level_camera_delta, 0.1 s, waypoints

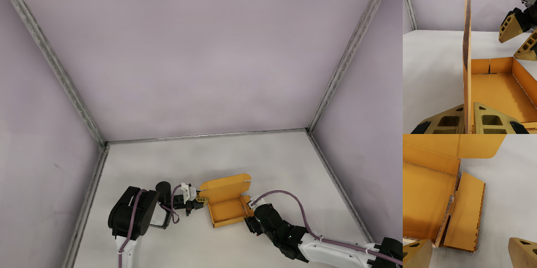R 192 826 334, -16 68 71, 89 -20 40, 62. L -4 820 392, 99 7 14, 14 -2 -99, 1. Camera 884, -2 73 68, 100 3 0

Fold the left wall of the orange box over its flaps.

R495499504504501501501 L500500500500500500499
